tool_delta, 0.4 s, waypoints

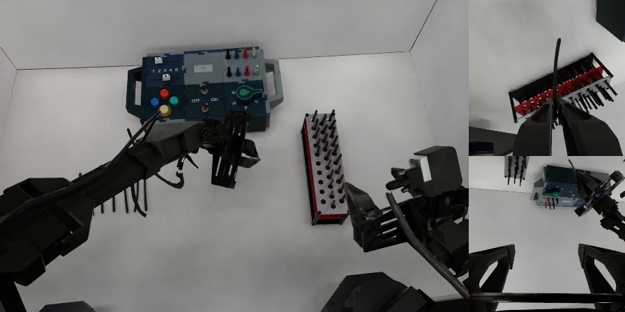R 188 545 218, -30 57 77, -95 -6 -32, 71. L 25 779 370, 51 85 17, 25 -33 91, 3. Camera 931, -2 90 43, 100 2 0

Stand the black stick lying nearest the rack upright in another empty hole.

R500500500500500500500 L392561508517480450497
